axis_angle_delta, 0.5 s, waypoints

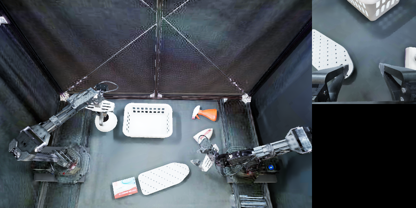R 30 -206 97, 25 61 -75, 78 -59 -21, 62. L 220 288 196, 0 -1 -100, 12 99 -1, 17. Camera -240 27 1242, 45 -2 -89, 0 -100 2

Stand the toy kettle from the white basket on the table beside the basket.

right position: 0.0 0.0 0.0; rotation: 0.82 0.06 0.57 0.1
left position: -0.1 0.2 -6.3; rotation: 0.70 0.66 0.27 1.4; gripper: 0.0
